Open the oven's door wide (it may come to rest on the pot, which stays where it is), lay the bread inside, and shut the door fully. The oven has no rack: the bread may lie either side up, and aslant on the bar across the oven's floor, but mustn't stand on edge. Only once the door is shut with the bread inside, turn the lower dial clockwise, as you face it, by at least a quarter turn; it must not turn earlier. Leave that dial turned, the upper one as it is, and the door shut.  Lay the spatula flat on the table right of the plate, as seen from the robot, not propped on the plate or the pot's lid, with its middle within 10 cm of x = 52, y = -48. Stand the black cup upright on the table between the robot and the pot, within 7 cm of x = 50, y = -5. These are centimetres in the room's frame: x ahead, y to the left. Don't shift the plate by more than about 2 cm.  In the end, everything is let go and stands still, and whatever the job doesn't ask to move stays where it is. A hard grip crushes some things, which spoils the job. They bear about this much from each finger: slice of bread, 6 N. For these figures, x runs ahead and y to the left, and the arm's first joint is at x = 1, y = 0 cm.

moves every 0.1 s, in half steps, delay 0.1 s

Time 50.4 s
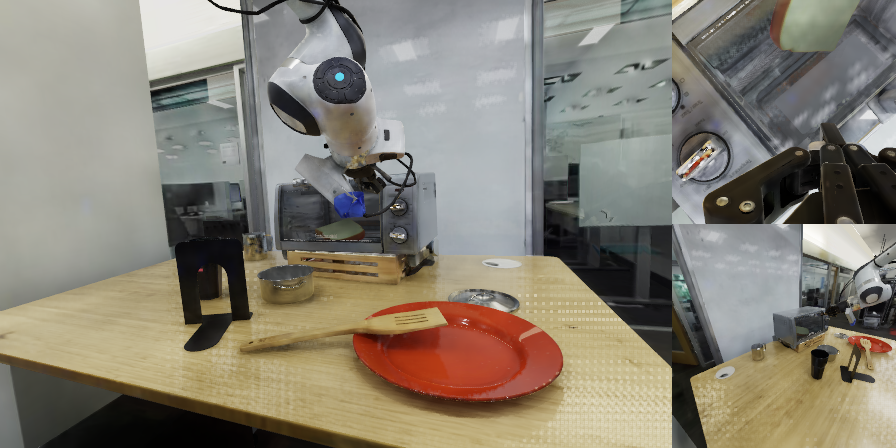C508 R521507439514543589437435541000e436420320

R531504509499512506500
R529504504498510504500
R526504500499510502500
R525504498497510501500
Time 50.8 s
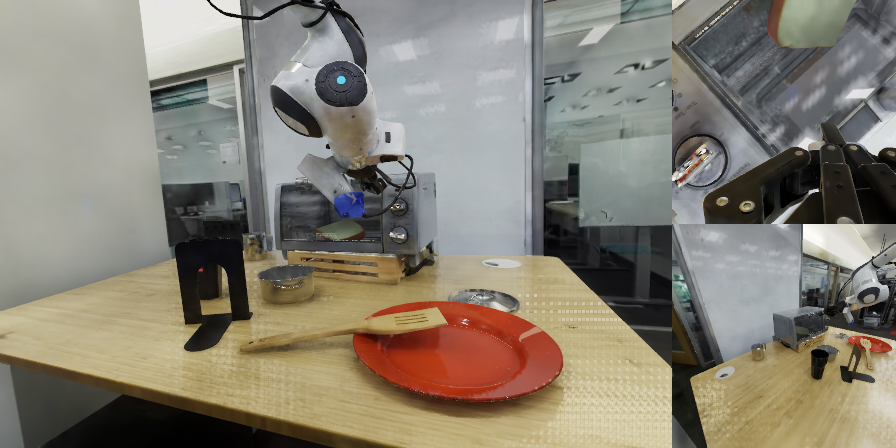C508 R522508440514543589439433542000e437421321

R523504497497510501500
R523504497497508501500
R523504497497508501500
R523504497497508501500
R523504497497508501500
R523504497497508501500
R523504497497508501500
R523504497497508501500
R523504497497508501500
R518512468500514511500
R513522440503520519500
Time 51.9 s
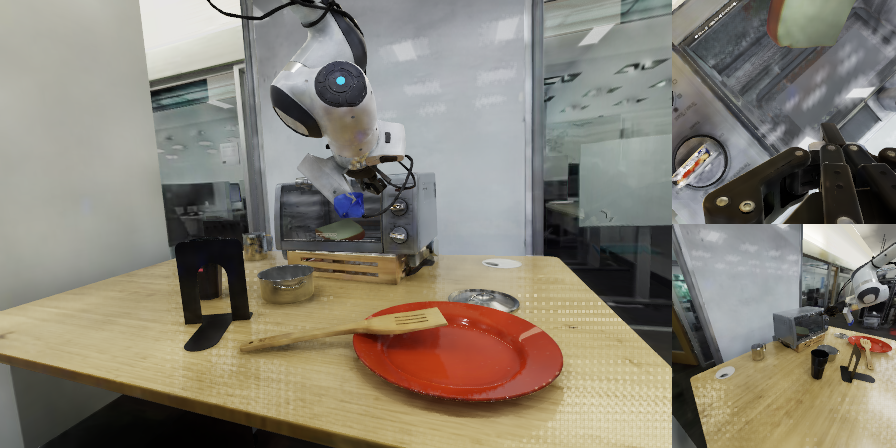C508 R522508440515543589440432542000e437421320

R511524433503520519500
R511528420507522525514
R508524414514524528500
R511522418519526532508
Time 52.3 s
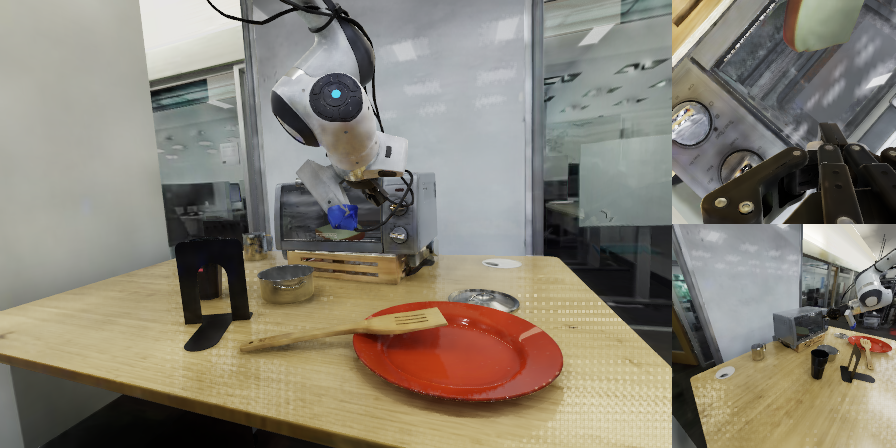C508 R524514433519541589454424545012e438421319

R514522421523528534500
R518522427523528532504
R519524434525528533506
R520526439525528533511
